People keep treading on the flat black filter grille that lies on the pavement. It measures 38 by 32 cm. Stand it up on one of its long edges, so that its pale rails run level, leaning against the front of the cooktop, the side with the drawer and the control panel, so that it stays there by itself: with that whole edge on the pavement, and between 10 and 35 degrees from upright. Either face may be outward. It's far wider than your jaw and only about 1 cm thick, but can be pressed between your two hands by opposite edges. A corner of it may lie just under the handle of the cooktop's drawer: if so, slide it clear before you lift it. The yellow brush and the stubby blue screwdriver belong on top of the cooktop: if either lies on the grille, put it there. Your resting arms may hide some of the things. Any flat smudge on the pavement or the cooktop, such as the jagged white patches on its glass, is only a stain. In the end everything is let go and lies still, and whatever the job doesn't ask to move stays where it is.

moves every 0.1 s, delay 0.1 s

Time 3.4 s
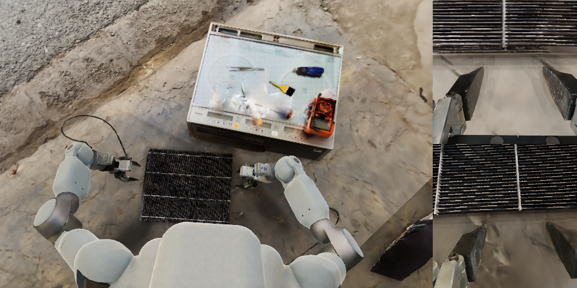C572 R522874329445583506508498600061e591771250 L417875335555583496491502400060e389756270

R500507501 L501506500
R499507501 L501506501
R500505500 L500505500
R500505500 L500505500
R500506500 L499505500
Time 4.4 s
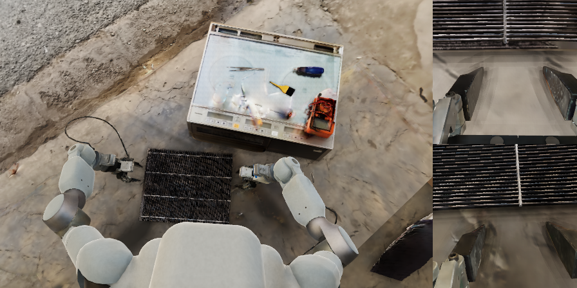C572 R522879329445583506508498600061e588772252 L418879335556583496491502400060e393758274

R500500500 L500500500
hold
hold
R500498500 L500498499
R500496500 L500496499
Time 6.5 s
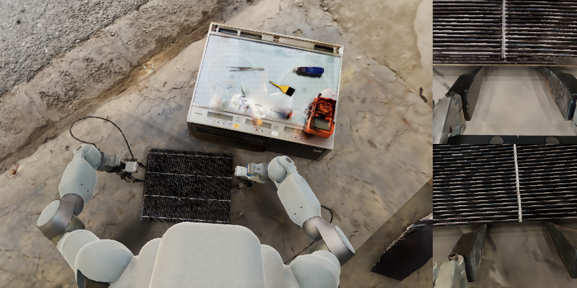C572 R518879330447585505509499600061e586773252 L422878335553585497492501400060e390758269

R481496500501499503500 L519498499501502497500
R482496500501499503500 L518498499500501496500
R482496500500499503500 L518498499500501496500
R482495500500499503500 L518499500500501496500
R482495500501499503500 L519498501501502497500
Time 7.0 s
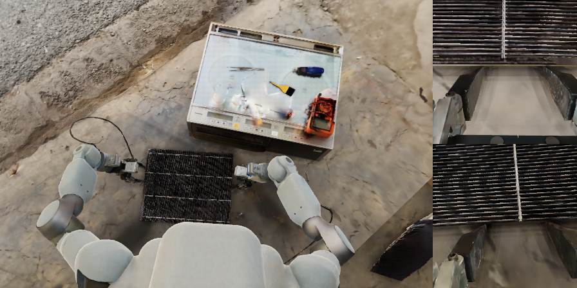C572 R518879330447585505509499600061e586773252 L421878334553585497492501400060e390758269

R482495499501499503500 L519498501501501497500
R482495499501499503500 L519498501501501497500
R482495499501499503500 L519498501501501496500
R482495499501499503500 L519498501501501496500
R482495499500499503500 L519498501501501496500
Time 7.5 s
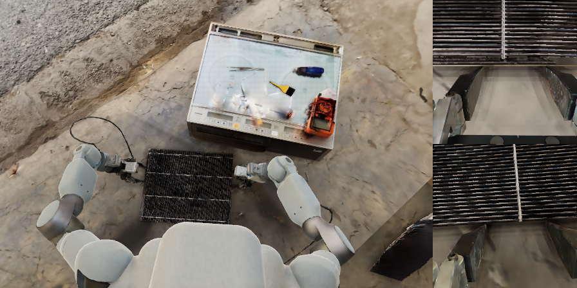C572 R518879330447585506509499600061e586773252 L421878334553585497492501400060e390758268

R482495499500499503500 L519498501500501497500
R482495499501499503500 L519498501500501497500
R482489499504499503500 L519492500504501496500
R482483498506499503500 L519486500507502496500
R482471496509498503500 L520475498510502496500
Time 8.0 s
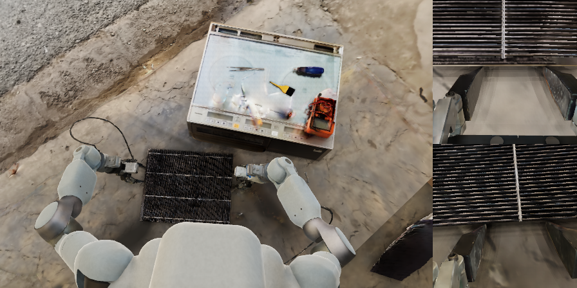C572 R518878329448585508509496600061e587773249 L421878334553585499492503400060e387757266

R482463497512499503500 L521466500512502495500
R485457498515499502500 L525462500514503494500
R488456498517499502500 L529461502516503494500
R492456502518500502500 L535462506518504495500
R495459502518500502500 L538463508518505495500
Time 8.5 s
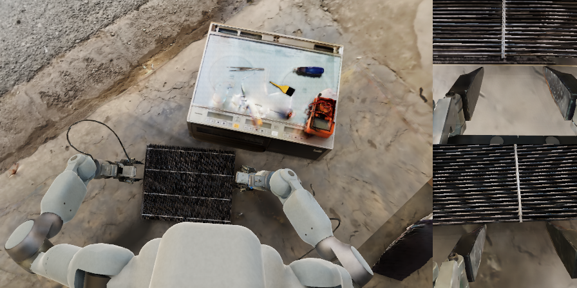C572 R520864329450582528509473596061e597769235 L423863336554582518491527404060e375748252

R501461504518501502500 L545464511518505494500
R503461505518500502500 L547465513518506493500
R507462507518500501500 L551466515518506493500
R508463508519500501500 L552465517518506493500
R508469508517500502500 L551470516516506493500
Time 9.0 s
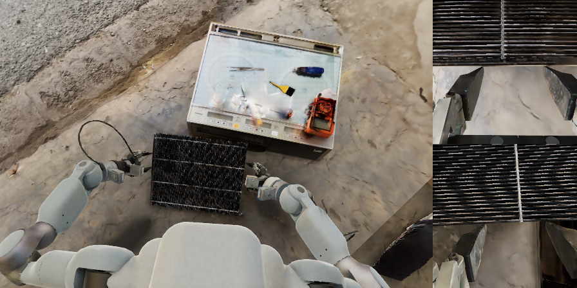C572 R531849334455571554512444582061e606761222 L435849346557572540487556418060e371744246

R507474507514500502500 L550475514513506493500
R503478506511499501500 L546479510511506493500
R504478508512499501500 L546478512512506493500
R506478509513499501500 L548478513512506493500
R505482507511499501500 L547480511511506494500
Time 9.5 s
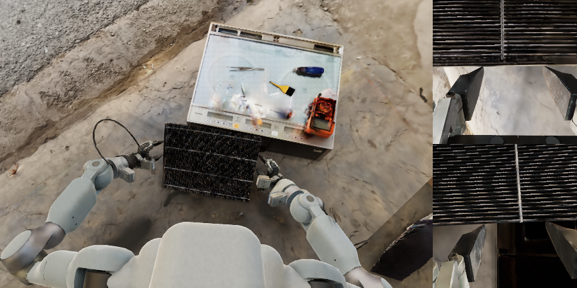C572 R543839340460557571512426566061e610756215 L448841356561559553486574434060e375748246

R506483509512498501500 L547482510511506494500
R508483511513498501500 L548483511512505493500
R507486510511498500500 L547486508510505493500
R508488511512498499500 L546487507511505494500
R508487513513497500500 L546486508512505494500e518516511
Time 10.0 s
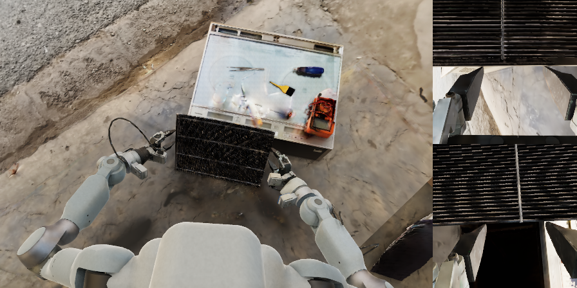C572 R554833347463543583511414549061e611754213 L460834367564545562487586451060e381756249

R503491510509497501500 L540490502508505495500
R500493508508497500500 L536493500508504495500
R498492507509497500500 L535493501509504495500
R498494506508497501500 L535495498506504496500
R494497505506496501500 L530497497504504497500
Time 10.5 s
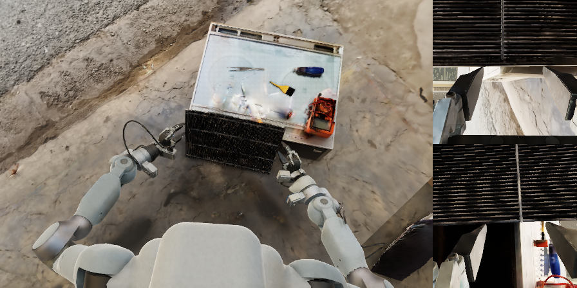C572 R564830353465530589507406534061e610756215 L469831374566531568490594467060e388762252

R492499504504497501500 L528498496504504497500
R490500503503497501500 L527500495503504497500
R487500502502496502500 L525500495502504498500
R486499501502496502500 L523500493501504498500
R484500501500497502500 L522501492499504498500
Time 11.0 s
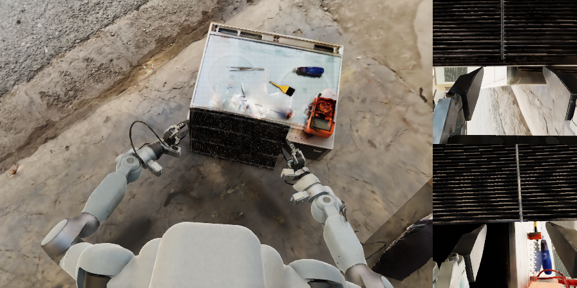C572 R568830356465525590506404528061e609758217 L473831377567526570491596473060e392764255

R482502501498497503500 L521502493497504499500
R482503502497497503500 L521503494496504499500
R482502501498496503500 L520503493497504498500
R482501498499496502500 L520501491498504498500
R482501496499496502500 L519500490499504498500
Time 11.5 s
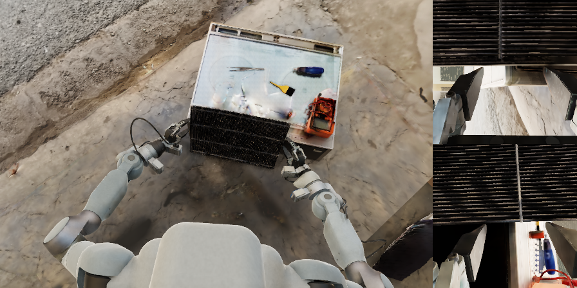C572 R568831359465526590507405531061e609758219 L474832379567528569491595470060e393765256

R482501496499497502500 L519500490499504498500
R482500496500497502500 L519500490499504498500
R482500496500496502500 L519500490499504498500
R482500496500496502500 L519500490499504498500
R482501496500497501500 L519500490499504498500
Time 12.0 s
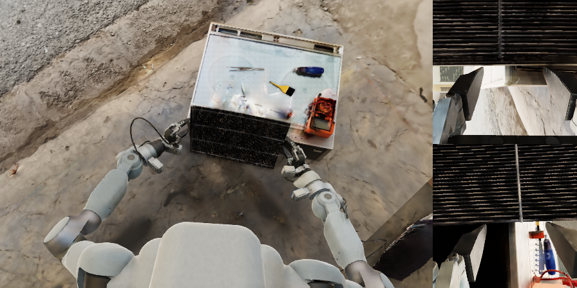C572 R568831359465526590508405531061e609759219 L474832379567528569491595470060e393765257

R482501495500497501500 L519500490499504498500
R482500495499497502500 L519500490499504498500
R481500495499496502500 L519500490499503498500
R482500496500496502500 L519499490499503499500
R482500496500496502500 L519499490499503499500
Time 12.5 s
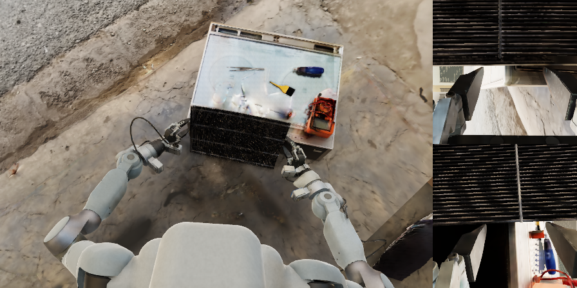C572 R568831359465527590507405531061e609759219 L474833379567528569491595470060e393765257

R482501495500496502500 L519499489499504498500
R482500496500497502500 L519499489500504498500
R482500496500497502500 L519499489500504498500
R482500496500497502500 L519499490499504498500
R482500496500497501500 L519499489499504498500
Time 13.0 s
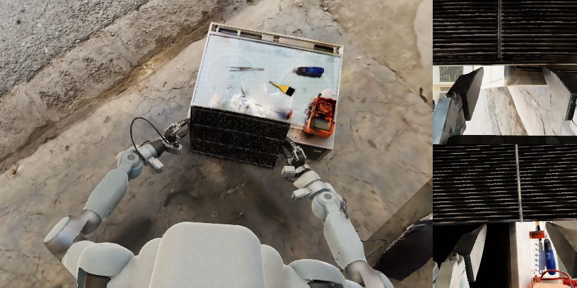C572 R568831359465526590508405531061e609759219 L474833379567528569491595470060e393765257

R486500495500497501500 L515499490499504498500
R489500494499496502500 L511499491499504498500
R495500493499496502500 L505499493499504498500
R501500493 L500499495500503498500
R510498485 L487497491
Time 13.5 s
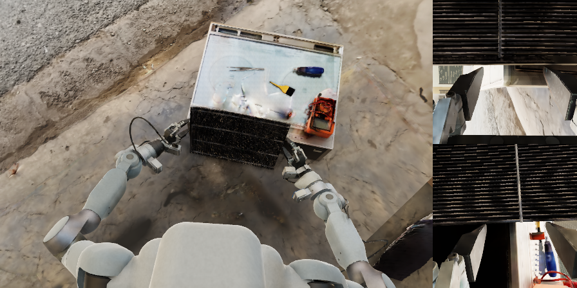C572 R568831357462526589508405531061e610757218 L474832378569528567491595470060e392764256

R520496477 L475495487
R523490466 L464490479
R519484460 L465483472e464472480
R513483461 L472482471e467470482
R509484466 L480485472
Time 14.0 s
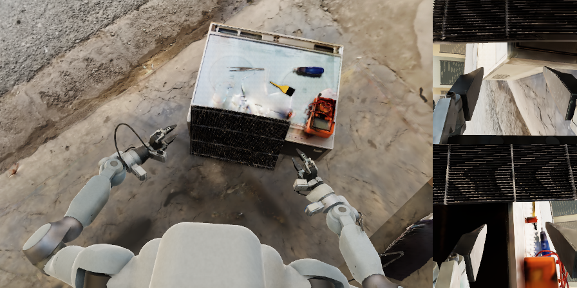C572 R577826343461526588508405532061e617747211 L460827369569527567492595470060e382756250

R506487475 L488488477
R504490480 L489490483
R502494490 L494493493
R501498496 L498498498
hold
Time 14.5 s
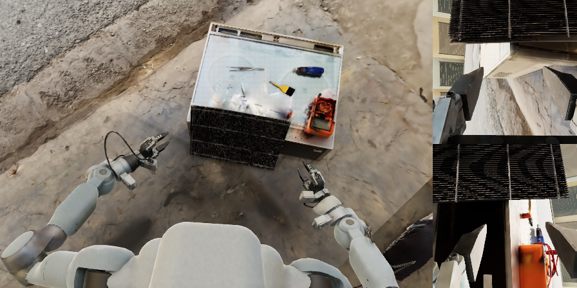C572 R580821333461527588508406532061e621737205 L454823361570527566491595470060e374748245

hold
hold
hold
hold
hold
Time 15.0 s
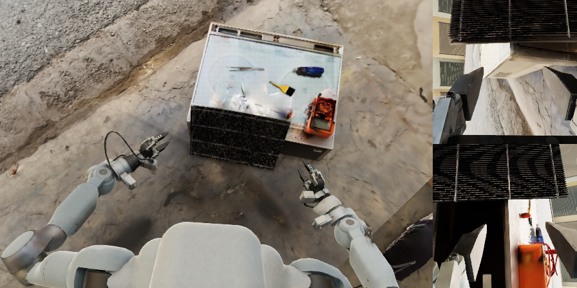C572 R580821333461527588508406532061e621737205 L454823361570527566492595470060e374748245

hold
hold
hold
hold
hold
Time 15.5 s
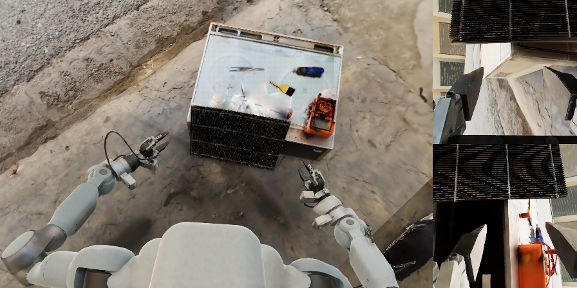C572 R580821333461527588508406532061e621737205 L454823361570527566492595470060e374748245

hold
hold
hold
hold
hold
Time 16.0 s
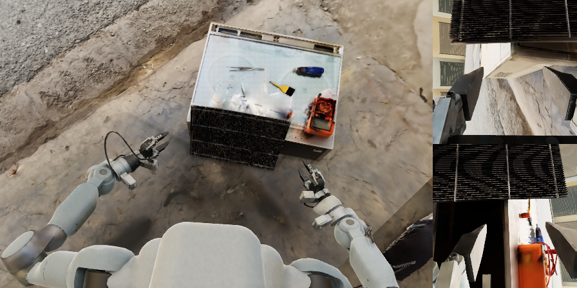C572 R580821333461527588508406532061e621737205 L454823361570527566492595470060e374748245

done
